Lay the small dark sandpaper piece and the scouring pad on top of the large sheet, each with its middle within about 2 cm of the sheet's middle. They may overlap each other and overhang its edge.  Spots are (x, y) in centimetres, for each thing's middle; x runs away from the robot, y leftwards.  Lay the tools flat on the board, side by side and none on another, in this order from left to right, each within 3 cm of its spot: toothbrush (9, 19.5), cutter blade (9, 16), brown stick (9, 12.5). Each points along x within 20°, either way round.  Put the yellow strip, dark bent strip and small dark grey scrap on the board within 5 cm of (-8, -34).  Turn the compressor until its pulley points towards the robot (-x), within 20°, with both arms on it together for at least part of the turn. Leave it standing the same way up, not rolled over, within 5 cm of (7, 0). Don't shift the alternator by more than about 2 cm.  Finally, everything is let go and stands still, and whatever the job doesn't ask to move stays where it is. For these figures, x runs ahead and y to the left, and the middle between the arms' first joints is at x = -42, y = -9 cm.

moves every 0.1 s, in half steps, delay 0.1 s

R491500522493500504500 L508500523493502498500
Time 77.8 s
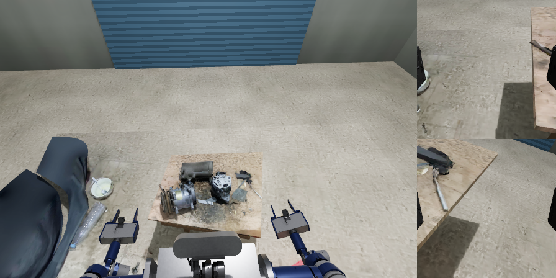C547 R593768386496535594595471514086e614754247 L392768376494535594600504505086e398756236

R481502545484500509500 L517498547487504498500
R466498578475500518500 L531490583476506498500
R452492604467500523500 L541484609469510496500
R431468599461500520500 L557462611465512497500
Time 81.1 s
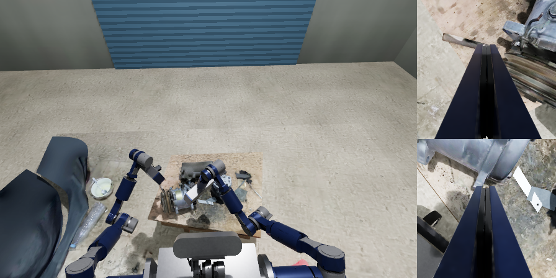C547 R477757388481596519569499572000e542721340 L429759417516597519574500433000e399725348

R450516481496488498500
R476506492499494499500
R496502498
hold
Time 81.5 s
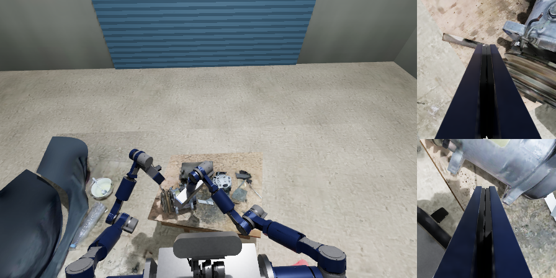C547 R468760385482597515564500577000e536715338 L429759417516597519574500433000e399725348

hold
hold
R500520500 L500518500
R500538500 L500538500
R500558500 L501560499
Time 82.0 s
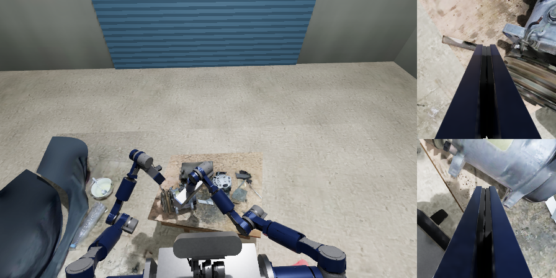C547 R467762385481597516563500577000e536716337 L429761418517597519574500433000e399726347

R500574500 L501574499
R500578497 L499580499
R500578497 L499580499
R501566499 L500568497
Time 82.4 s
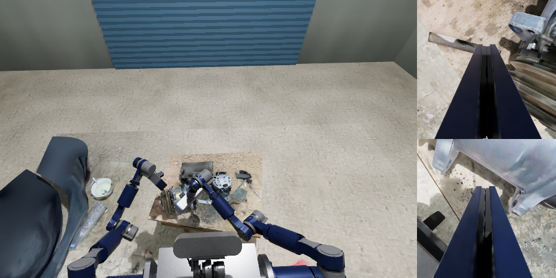C547 R467777385481597516564500577000e538722335 L429776418517597519574500433000e398733343

R501552499 L501552499
R505526512 L503528492
R512506524 L505506482
R515502522 L503500483500498500500
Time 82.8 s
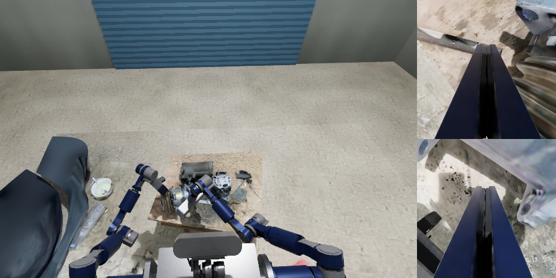C547 R468787386482597515563500577000e540726334 L430785416517597519574500433000e398738339

R512498516 L499500487500494500500
R514500512 L498502483500492500500
R515500510 L497502479500492500500
R517500512500502500500 L498502472497490500500
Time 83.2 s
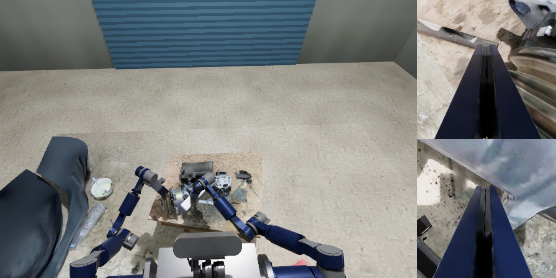C547 R471787390481597515563500577000e541726336 L429785414516596521577501436000e398741337

R519502515 L500502467497486500500
R521502519 L503502465499486501500
R523500522 L506502462500486500500
R522500523500502500500 L507502463499484499500
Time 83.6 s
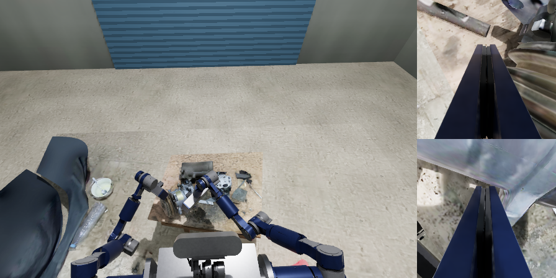C547 R474786393481597515564501577000e543726337 L429785407513597522583501445000e399745333

R519500526 L511504462497486500500
R518500525 L513502464500486500500
R518500525501502499500 L514502465500484500500
R515500522 L518500467500484500500
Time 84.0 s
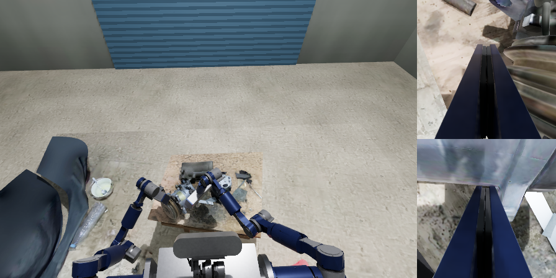C547 R478786398481597515565501576000e545725339 L431785400511597523589501455000e402750327

R513502520 L521500467499486499500
R512502522500504500500 L522502468499486499500
R511500523 L524502470500486500500
R512500524 L527502470499486499500
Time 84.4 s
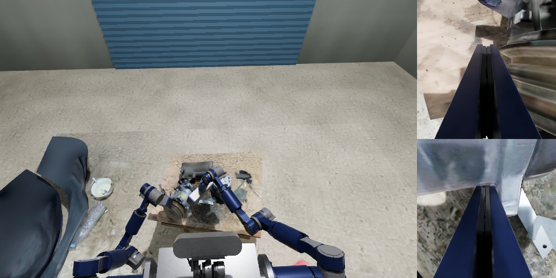C547 R480787402481597515565501576000e546724341 L435785393508597524594501466000e407754323

R509500524 L528502471499484499500
R508498526 L526502475500484500500
R506498527501504499500 L526500478500486500500
R505500526 L529500478500486500500
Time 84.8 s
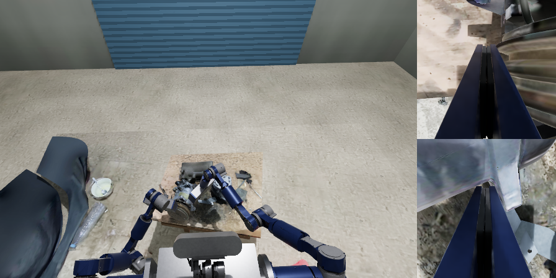C547 R482787406482597515566501575000e546720344 L440786387505597525597501477000e413756320

R505500528503502500500 L530500480500486500500
R503500527504502504500 L530500483499486499500
R500500527505502506500 L530500485499486499500
R499500523507502504500 L526500490500490500500
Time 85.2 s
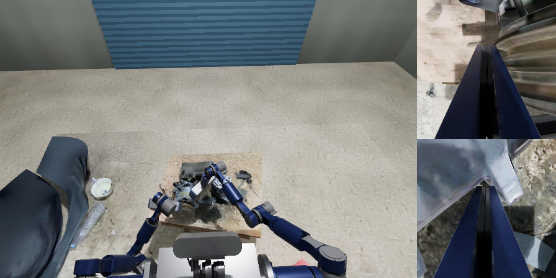C547 R483787411480597516567501574000e546717345 L446785383502597525599500489000e418757317

R498498515506502503500 L519500494500494500500
R510494490497500497500 L486494502500502500500
R524488470492498491500 L454488507501510499500
R527472470495500494500 L452472504501506499500
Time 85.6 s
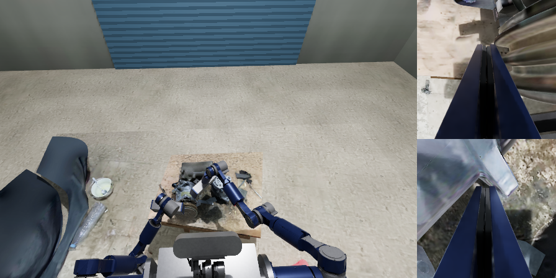C547 R484785412481596518567500574000e547718345 L447785382503597524599500489000e420756317

R525458477 L455460498
R513474488 L477474499
R504498496 L496494501
hold
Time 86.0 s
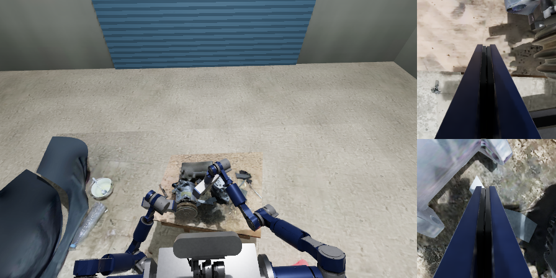C547 R488779408483597517568499574000e549722344 L439779382503597525599500489000e417755319

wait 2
R516504488499506499522 L488500517497486500530
R531506477496510498522 L476500533497470500530
R555514459492520497509 L464504569497448500514
R575520449490528495500 L453510599496434498500
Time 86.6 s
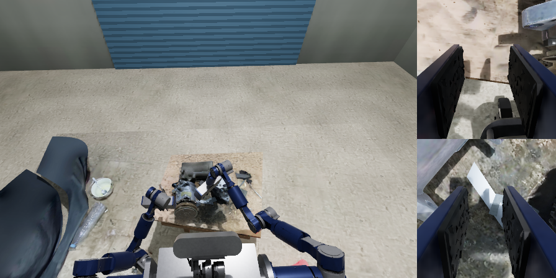C547 R493780405484598516572501569022e551727343 L436780388499597523600500505030e418753323

R588524448490532493500 L458520613496442498500
R597528448488536492500 L465528623497450500500
R603526458488538492500 L470534621499462501500
R607526466486540491500 L479534615500476500500
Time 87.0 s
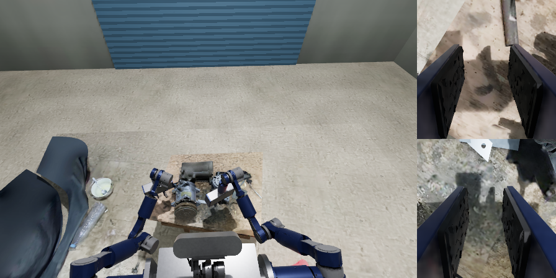C547 R512786394492599510588502548022e559740337 L427786412491598517589500546030e421740335

R598524477488538492500 L484524586500484500500
R593524485489534494500 L489514559500490500500
R570518493490526495500 L495504530
R545512496494518497500 L500496508
